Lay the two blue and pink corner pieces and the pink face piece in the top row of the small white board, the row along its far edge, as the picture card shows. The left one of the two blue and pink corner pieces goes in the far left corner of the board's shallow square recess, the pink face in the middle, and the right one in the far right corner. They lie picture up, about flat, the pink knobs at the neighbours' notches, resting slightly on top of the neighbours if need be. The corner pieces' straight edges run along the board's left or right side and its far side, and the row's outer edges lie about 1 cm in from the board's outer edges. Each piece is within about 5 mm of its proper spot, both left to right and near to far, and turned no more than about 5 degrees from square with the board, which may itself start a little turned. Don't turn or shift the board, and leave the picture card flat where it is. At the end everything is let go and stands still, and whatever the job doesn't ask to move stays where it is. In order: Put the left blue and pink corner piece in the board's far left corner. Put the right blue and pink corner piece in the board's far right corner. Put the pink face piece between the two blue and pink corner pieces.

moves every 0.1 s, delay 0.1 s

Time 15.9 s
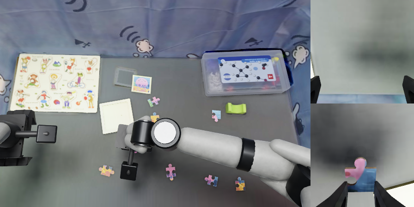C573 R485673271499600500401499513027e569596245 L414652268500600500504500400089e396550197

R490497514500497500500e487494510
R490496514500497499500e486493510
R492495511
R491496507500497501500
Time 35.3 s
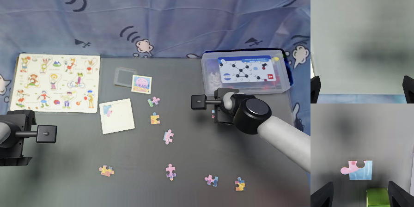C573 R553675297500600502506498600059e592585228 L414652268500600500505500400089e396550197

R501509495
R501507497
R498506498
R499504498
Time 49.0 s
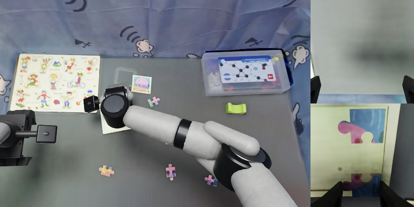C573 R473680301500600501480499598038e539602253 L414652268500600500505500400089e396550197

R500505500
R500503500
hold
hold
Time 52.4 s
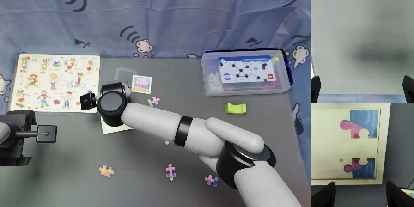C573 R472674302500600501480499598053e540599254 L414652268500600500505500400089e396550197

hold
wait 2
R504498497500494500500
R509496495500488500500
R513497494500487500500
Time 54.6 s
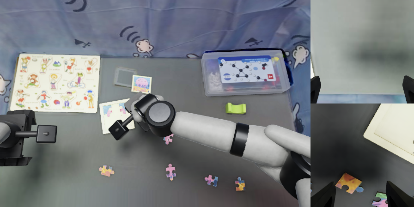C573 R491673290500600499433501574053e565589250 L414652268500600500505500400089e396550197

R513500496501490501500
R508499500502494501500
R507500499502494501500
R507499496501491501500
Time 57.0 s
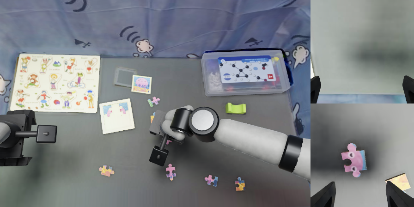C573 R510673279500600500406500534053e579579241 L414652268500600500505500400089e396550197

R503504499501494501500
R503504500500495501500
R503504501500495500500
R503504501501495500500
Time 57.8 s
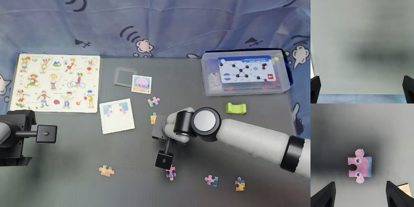C573 R511675278500600499403500524053e580579241 L414652268500600500505500400089e396550197

R500500502
R500501502
hold
hold
R500501502
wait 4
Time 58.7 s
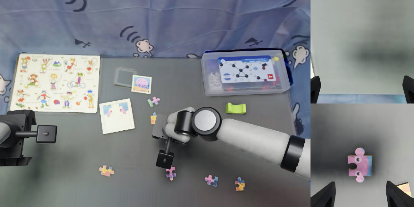C573 R511675278499600500403499523053e580579241 L414652268500600500505500400089e396550197

R500503500
R501506501
R501507500
R499508499
R498507498
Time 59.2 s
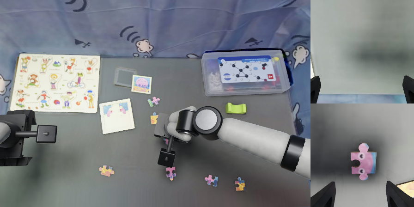C573 R512677279500600501403500523053e580579241 L414652268500600500505500400089e396550197

R499507498
R499505498
R498505497
R497505497
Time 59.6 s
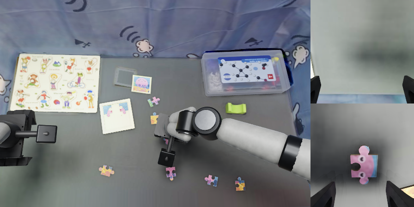C573 R513678280500600501403500523053e579581241 L414652268500600500505500400089e396550197

R498507497
R498507497
R498507497
R498506497
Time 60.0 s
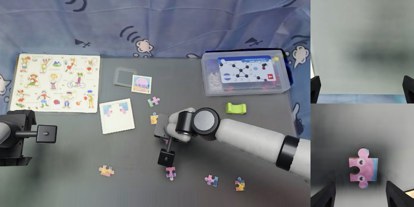C573 R512680280500600501403499523053e579582241 L414652268500600500505500400089e396550197

R498506497
R499507497
R498507498
R498506497
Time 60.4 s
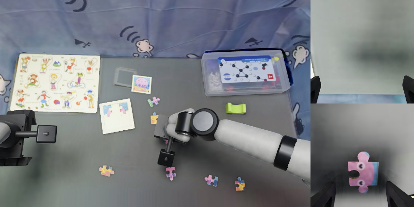C573 R512682280500600501403499523053e578583241 L414652268500600500505500400089e396550197

R498503497
R498502497
R498501498
R499501498
R499502497
R498502497
R499501498
R499501498
R499502497
R499501498
R499501498
R499502498
R499502497
R497501496
R496499495
R496499494
R497502495
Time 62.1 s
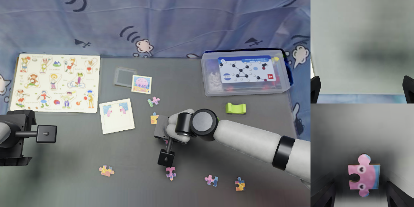C573 R512683279500600501403500523053e578583241 L414652268500600500505500400089e396550197

R498504497
R499503498
R497502497
R497503497
R497503497
R497502497
R497502497
R497502497
R498503497
R498503497
R497502497
R497502497
R497503497
R498503497
R497502497
R497502497500500500495
R498503497500500500495
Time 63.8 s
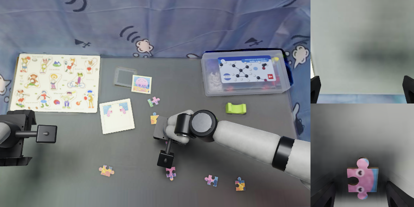C573 R512683279500600501403500523053e578583241 L414652268500600500505500400089e396550197

R497503498500500500492
R496502497500500501492
R497502497500501501492
R497502497499501501492
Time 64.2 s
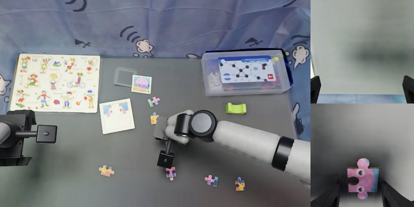C573 R512683279500600501402500522042e578583241 L414652268500600500505500400089e396550197

R497503498499501500492
R496502497500500501492
R497502497500500500492
R498502497499501500492
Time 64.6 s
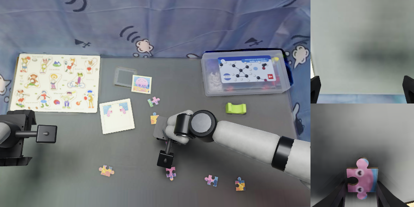C573 R512683279500600501402500522030e578584241 L414652268500600500505500400089e396550197

R498502497499501500492
R498502497499501500492
R498502497499501500495
R498502497499501500495
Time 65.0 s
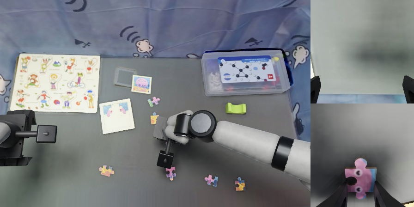C573 R512683279500600501402500522027e578584241 L414652268500600500505500400089e396550197

R498502497499501500506
R498502497
R498502498
R498502498
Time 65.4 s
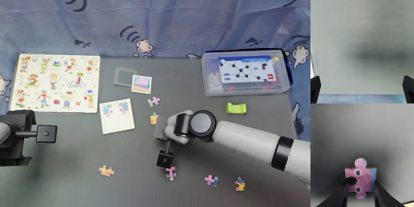C573 R512683279500600501403500523027e578583241 L414652268500600500505500400089e396550197

R498502497
R498502497
R498502497
R498502498
R498502498
R498502498
R498502497
R498502498
R498502498
R498496497
R498490498
R500487499
R500484501501503500500
R501483505501507499500
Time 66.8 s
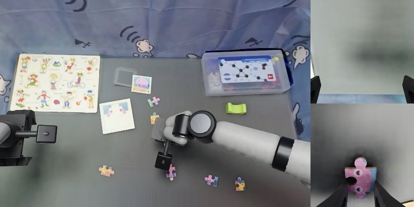C573 R510681277499600499403499523027e578583241 L414652268500600500505500400089e396550197

R499483505501508499500
R498486504500506499500
R495488507501506499500
R492491510501508499500
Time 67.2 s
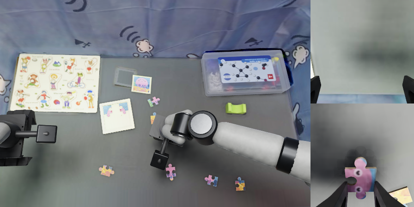C573 R509677278500600499405500533027e579581241 L414652268500600500505500400089e396550197

R487491509501508500500
R484491508500508501500
R488492505500506500500
R488494506500506500500
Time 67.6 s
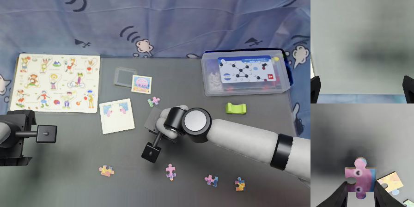C573 R506674281500600500410500543027e577582243 L414652268500600500505500400089e396550197

R487497506500507500500
R485497507500508500500
R485497506500508500500
R489498507500507500500
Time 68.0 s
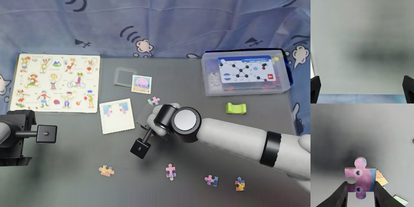C573 R500673283500600501414499552027e574584245 L414652268500600500505500400089e396550197

R489498507499507500500e493511504
R489499507499508500500e492512504
R487500507500508500500
R487500507500508499500
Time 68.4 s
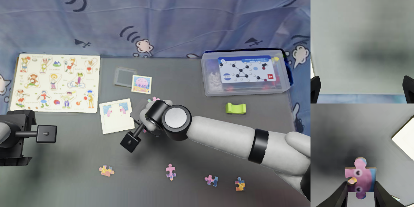C573 R495672286499600500420499561027e571588246 L414652268500600500505500400089e396550197

R489498508500507499500
R488497508500507500500
R489498508500508500500
R487499508500508500500
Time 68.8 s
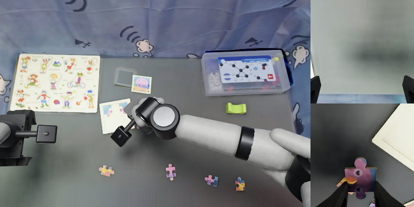C573 R490672289500600500427499569027e566591249 L414652268500600500505500400089e396550197

R487499507500508500500
R488498506500507500500
R488498507500507500500
R488498508500508500500
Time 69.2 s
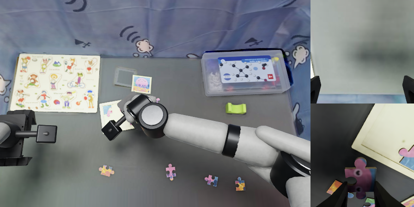C573 R485673291499600501435499576027e561594250 L414652268500600500505500400089e396550197

R487498508500508500500
R487498508500508500500
R489498508500507500500
R489498508500507499500
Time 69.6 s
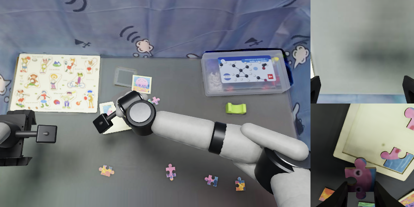C573 R480673294499600500444499583027e555596252 L414652268500600500505500400089e396550197

R488499508500507499500
R487498507500507500500
R488498506500507500500
R490498507500506500500
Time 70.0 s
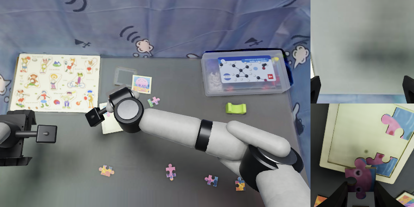C573 R475673296500600501452499588027e549598253 L414652268500600500505500400089e396550197

R492498505500505500500
R494499505500505500500
R494500505500506500500
R494500505500506500500
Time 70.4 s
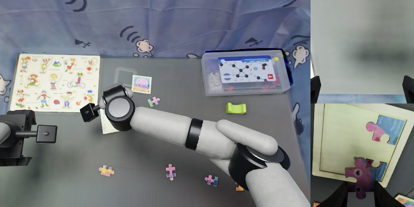C573 R472673298500600501459499591027e545599254 L414652268500600500505500400089e396550197

R494500504500505500500
R494500504500504500500
R496500504500504500500
R496499504500504500500
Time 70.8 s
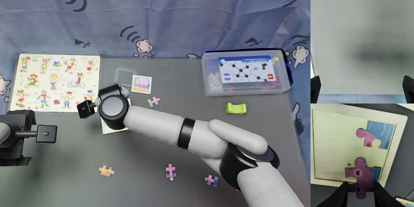C573 R470674299500600500464500593027e541600254 L414652268500600500505500400089e396550197

R496499504501504500500
R496499504501504500500
R497501504500504500500
R498502504500505500500
